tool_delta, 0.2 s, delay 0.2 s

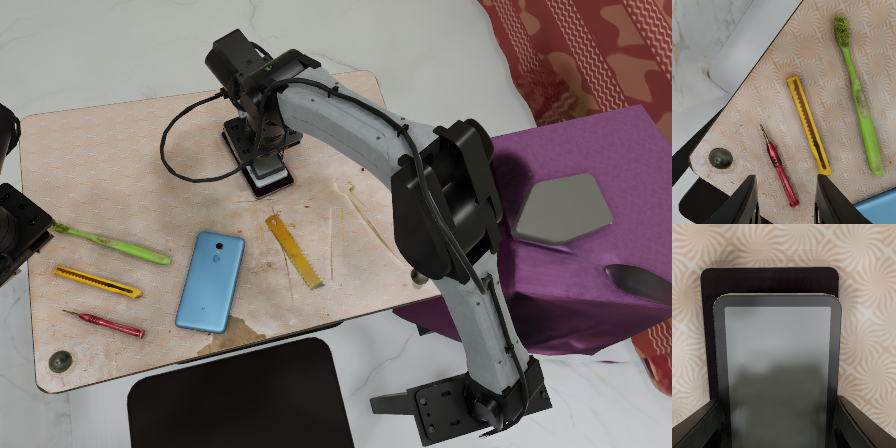R -34 690 405, -12 96 24, 87 -1 49, 53. L -295 575 169, -12 99 7, 57 1 82, 29. Camera 728, 13 92 37, 99 -14 0

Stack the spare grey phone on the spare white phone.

R497500505499498500490 L500500500500500500501
